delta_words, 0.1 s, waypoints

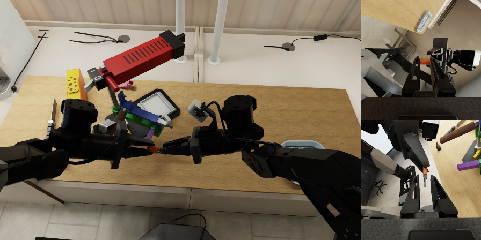R -32 522 247, -97 23 -1, 13 60 79, 17. L -75 527 251, 88 45 13, 31 -77 56, 16. Camera 774, 0 85 53, 100 0 0

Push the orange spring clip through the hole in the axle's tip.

R right 16 up 4 tipaway 0 open 1 L left 4 away 6 tipaway 0 close 16
